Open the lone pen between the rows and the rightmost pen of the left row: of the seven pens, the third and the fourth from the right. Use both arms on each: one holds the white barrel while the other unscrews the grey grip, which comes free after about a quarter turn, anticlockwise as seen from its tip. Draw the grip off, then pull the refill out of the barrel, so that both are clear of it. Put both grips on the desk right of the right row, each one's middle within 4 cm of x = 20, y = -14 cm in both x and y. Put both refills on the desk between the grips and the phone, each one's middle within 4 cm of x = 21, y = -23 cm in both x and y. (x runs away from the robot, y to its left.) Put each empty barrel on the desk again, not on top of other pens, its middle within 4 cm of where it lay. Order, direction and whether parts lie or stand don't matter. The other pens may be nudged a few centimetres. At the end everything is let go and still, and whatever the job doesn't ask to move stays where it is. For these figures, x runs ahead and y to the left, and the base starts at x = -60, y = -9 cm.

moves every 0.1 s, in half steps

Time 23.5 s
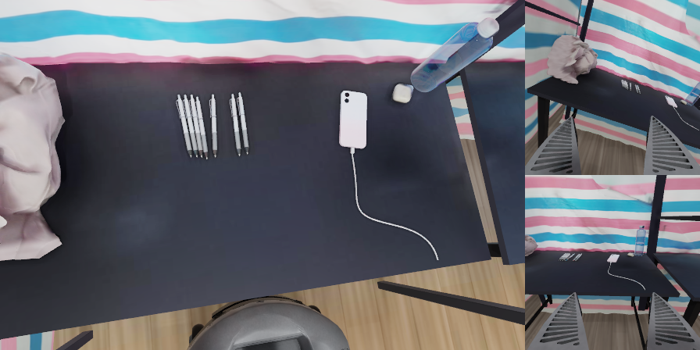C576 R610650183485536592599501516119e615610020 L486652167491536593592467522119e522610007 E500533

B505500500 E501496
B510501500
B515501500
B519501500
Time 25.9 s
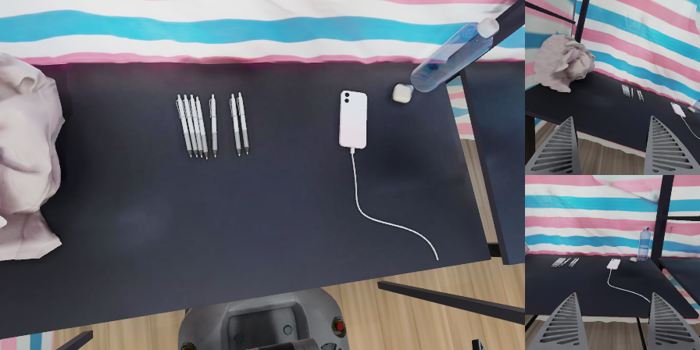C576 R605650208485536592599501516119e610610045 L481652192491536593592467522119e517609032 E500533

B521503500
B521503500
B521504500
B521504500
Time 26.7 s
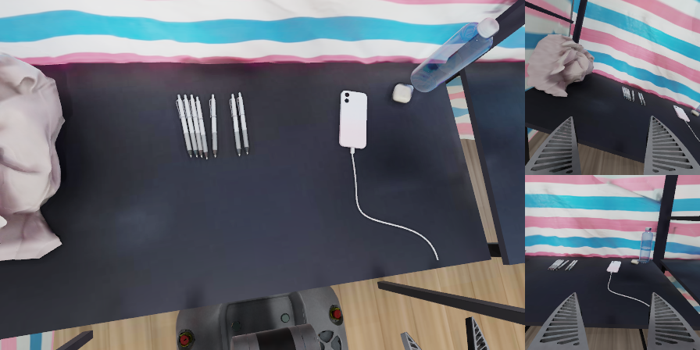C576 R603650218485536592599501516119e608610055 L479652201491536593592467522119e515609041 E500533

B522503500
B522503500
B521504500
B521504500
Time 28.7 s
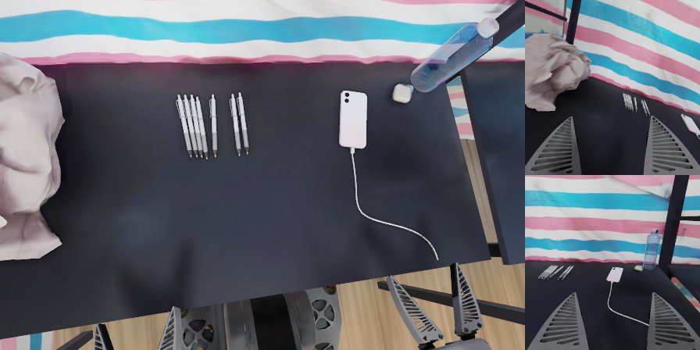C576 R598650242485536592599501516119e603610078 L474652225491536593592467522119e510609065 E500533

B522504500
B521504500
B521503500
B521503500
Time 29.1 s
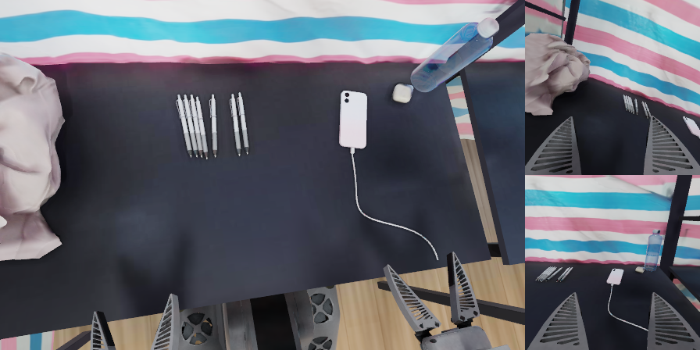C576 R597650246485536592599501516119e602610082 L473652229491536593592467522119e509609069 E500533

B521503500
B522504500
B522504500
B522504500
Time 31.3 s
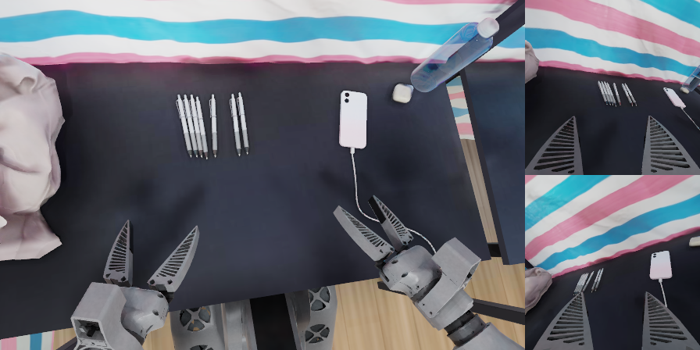C576 R569659273452543576584549525095e592646136 L482658261524555580596473489107e461639119 E500533

R465502532492494517495e503522569 L497510550488516513493e376460580
R468500530494494515490e512516558 L493508554490514515489e407464589
R467514534489492519489 L510514562488516513489
R470510528490494517494 L501506553492510511494
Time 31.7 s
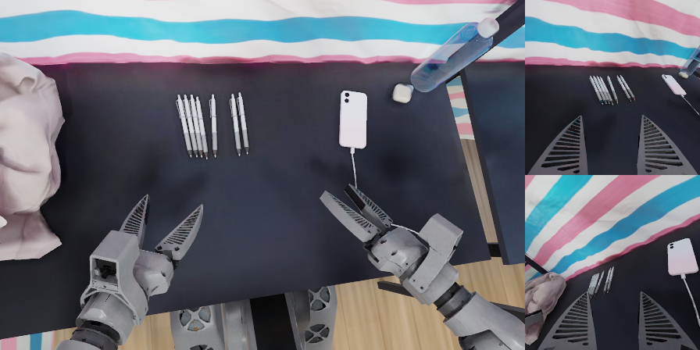C576 R561660278442540571575561526081e592650150 L485662271529563572596478481091e442632138 E500533

R468508530490494515490 L499504556492508511489e450462586
R461512533489492519490 L512514562488510513488e450452604
R472512529492494515494 L497502556492506511494
R470510530490492517489e516504547 L496496560494502511489
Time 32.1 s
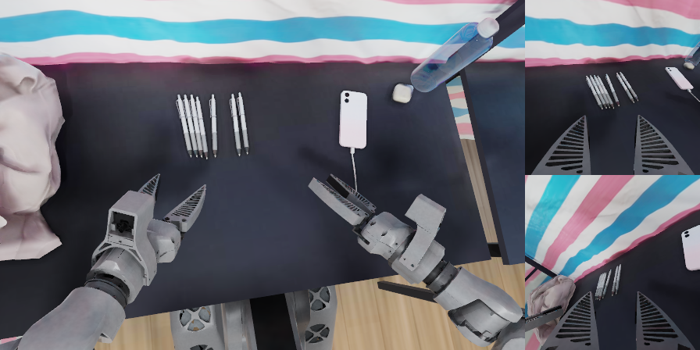C576 R554662284434537565565572524068e593651159 L487666281529570565596482477077e435626156 E500533

R457510533487490520489e521504555 L512510564490502511489e478452602
R473512533492494515494 L507502555493502509494e473444581
R466506532492494517490 L492496563494498511489
R455506532489492521490 L503510569490496513488
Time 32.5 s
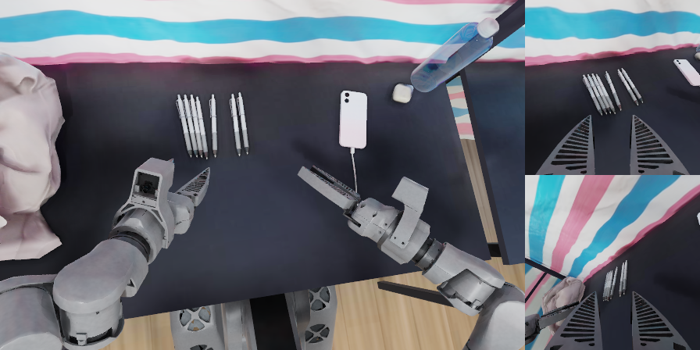C576 R548665290427533560554581521052e596651168 L491671290524577559597487477058e433618172 E500533

R458502527492492517494e523500537 L506500557493498507493e501458581
R458502525491490519490e536500535 L510496560493496507489e504452579
R467516536489492519490 L505508569490490511489
R470508530492494515494 L506498561495492507494
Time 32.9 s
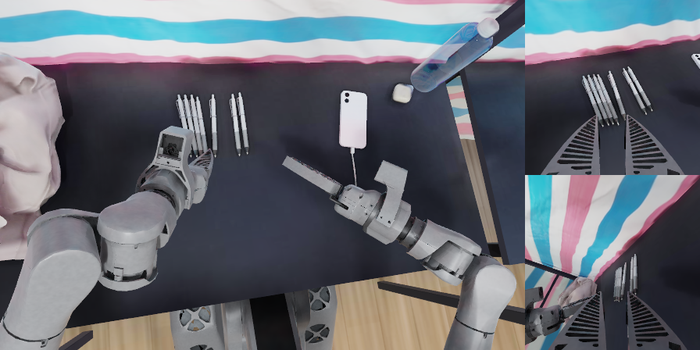C576 R539667294419527553541589518039e599650176 L493675300517583553598491481043e437612190 E500533

R465502532492494517491 L516498559494490503488e526460574
R455506534489492523491e530490550 L518516561487486506488e539448588
R464504531492492517495e539492540 L508502560493486507494
R481512534492496511500 L510494558495486505495
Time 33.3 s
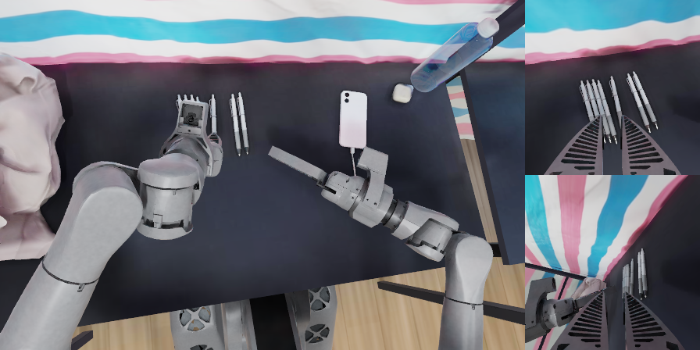C576 R531669299414519547528595513029e603649184 L497680309510588547599494489029e443605203 E500533

R474506531492494515500 L514508548492486503494
R468504528492494515500 L503496555496486503500
R481500524497496510500e516488534 L505492537498490502500e525452542
R490496513e522494515 L508498527496492501500e524456535
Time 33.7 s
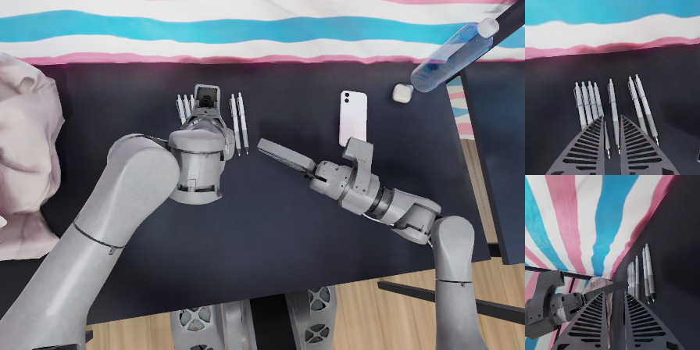C576 R526670303411514543519598509029e604647191 L499683315505590542600496497024e450596213 E500533

R505498511 L500492532498490502500
R503498504 L506494527498492502500
L508500517498494502500
R498496502 L506500513498494500500e517468520
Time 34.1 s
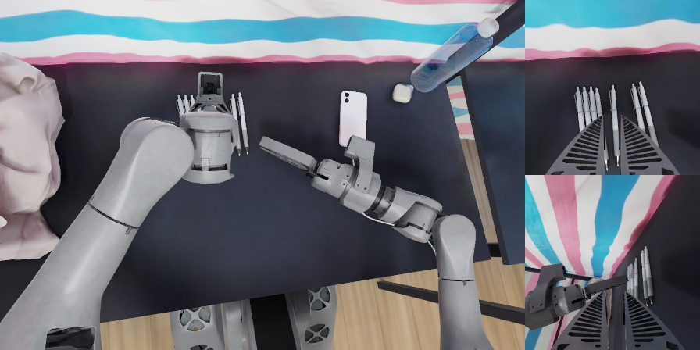C576 R527670304411514543520598510029e605647191 L500685318502592540600497502024e455592218 E500533

R498496502e516500500 L504500513e514464518
Re518500498 L495488522500494500500
R508504503 L495492520498494502500
R500500500 L504500513
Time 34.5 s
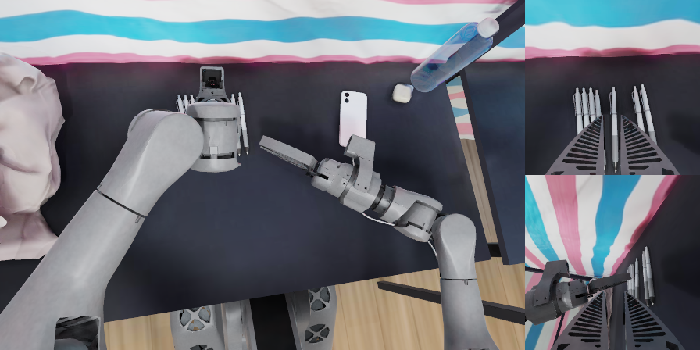C576 R527670304411514543520598510029e607647191 L500685321500592539600498506024e458587221 E500533

L505498507
L501496504e501484504
L498496502e499484504
L495488507
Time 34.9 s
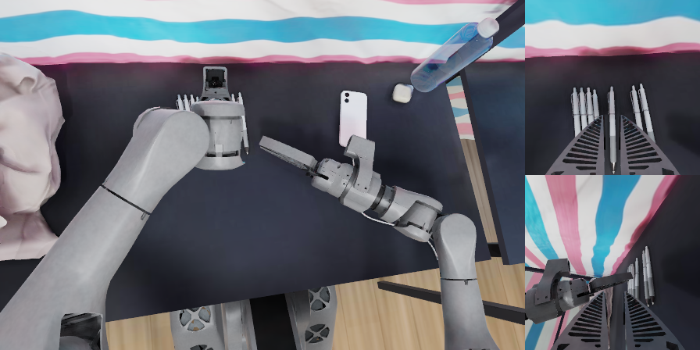C576 R527670304411514543520598510029e607647191 L501685321500592538600498506024e459586222 E500533

L497492506
L500496502
hold
hold
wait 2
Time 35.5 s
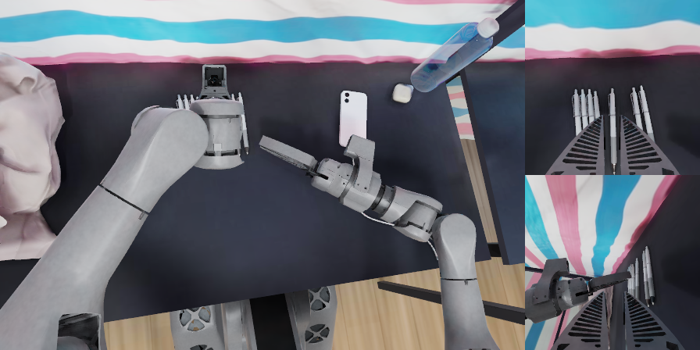C576 R527670304411514543520598510029e608647191 L501685322500592539600498506024e459585222 E500533

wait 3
L500504500
L502508498500498500500
L502512498
L503516494
L505516495e503486504
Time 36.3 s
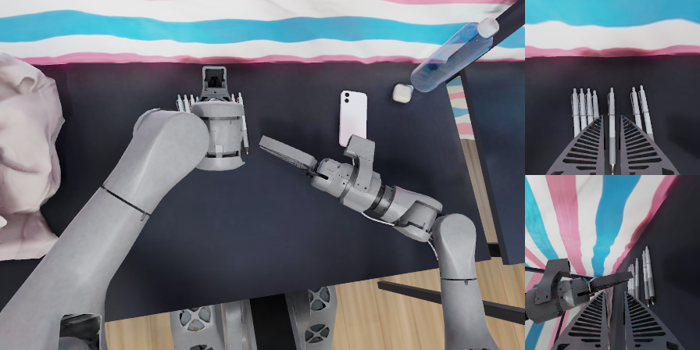C576 R527670304411514543520598510029e608647191 L501687321500592538600498507024e459586222 E500533

L503516496e503480506
L497500506
L501502504502498500500
L502510498
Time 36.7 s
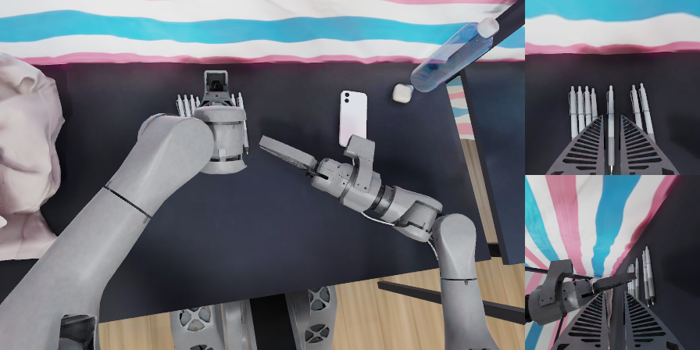C576 R527670304411514543520598510029e608647191 L501688321499592539600498507024e459583222 E500533

L500514498
L500514498e507486505
L500514498e507482507
L499498508
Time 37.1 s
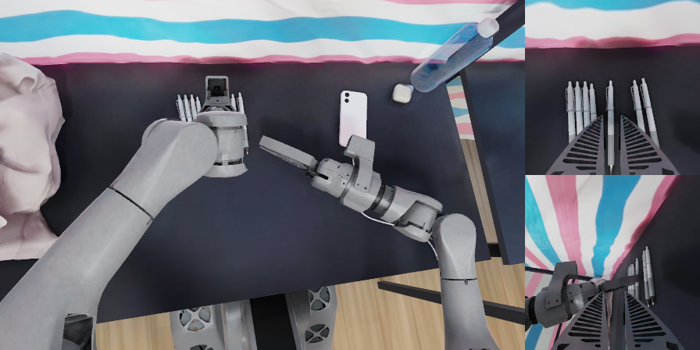C576 R527670304411514543520598510029e608647191 L502691320499592539600498507024e460582223 E500533

L499500506
L500506502
L500508502
L500508500e507488505
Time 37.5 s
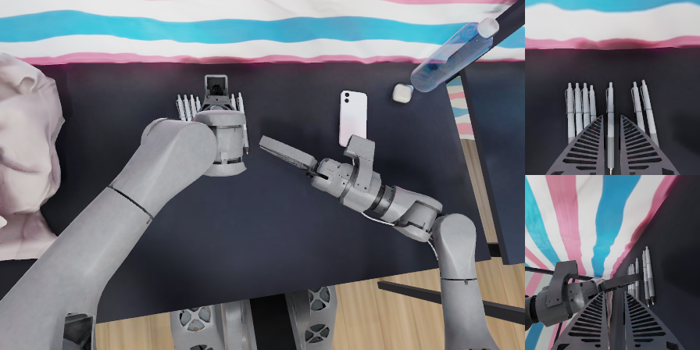C576 R527670304411514543520598510029e608647191 L502691321499592539600497508024e460582223 E500533

L500508500e507484505
L500500500500500500500
L500500500
L495520491
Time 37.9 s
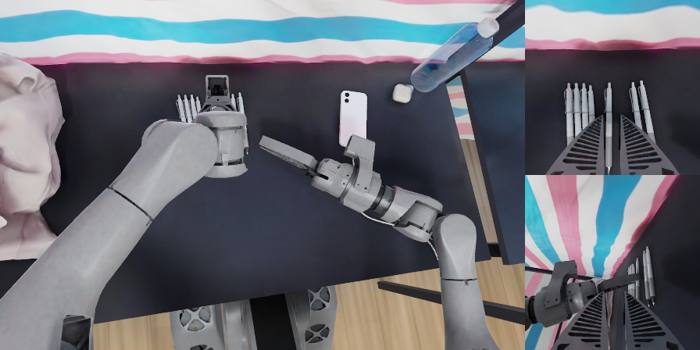C576 R527669304411513543519598510029e608646191 L502691320500592539600497508024e460581223 E500533

L496510497
L498504500
L498504500e505494505
L498504500500502502476
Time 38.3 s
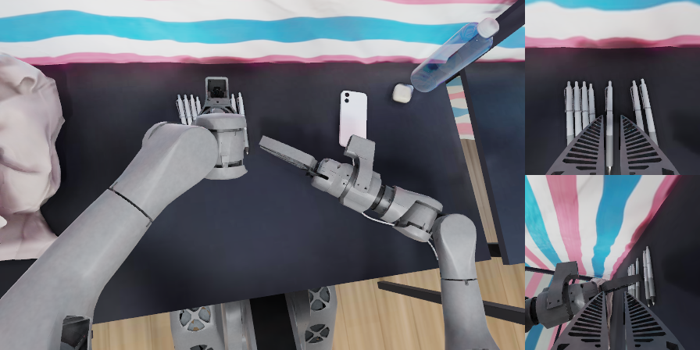C576 R527669304411513543519598510029e608646191 L502692320499592539600498508017e460581223 E500533

L498502502500500502476
L502502500498500500491
L500504500498500500491
L502504498498502500491e500508500
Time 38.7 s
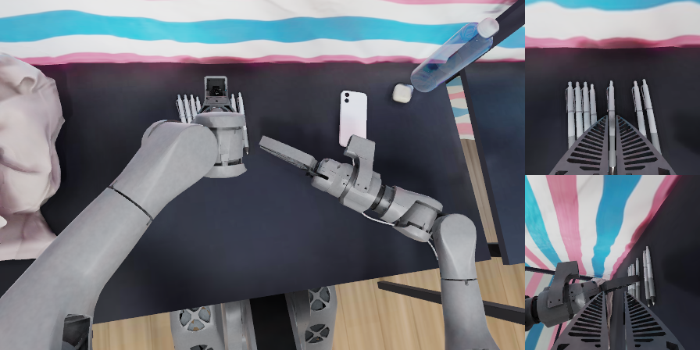C576 R527669304411513543519598510029e608647191 L502691321499592539600497508009e459581222 E500533

L504492499504496486491e468512484
L503486494507488475491
L498478498510484469491
L501478496508484469491
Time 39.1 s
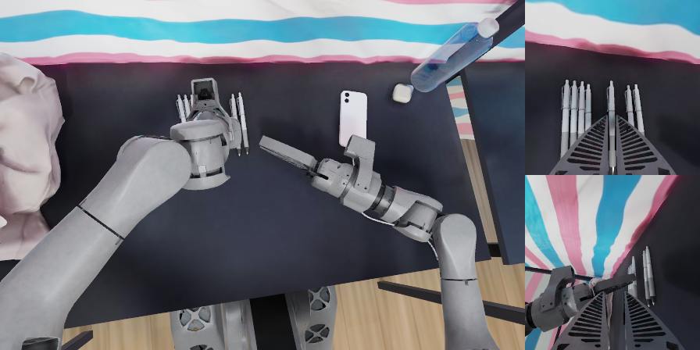C576 R527669304411513543520598510029e608647191 L504688320510589544598483512009e451583218 E500533

L503482492508484467491
L503482494510484467491
L503486492508484469491
L503484490508484469491
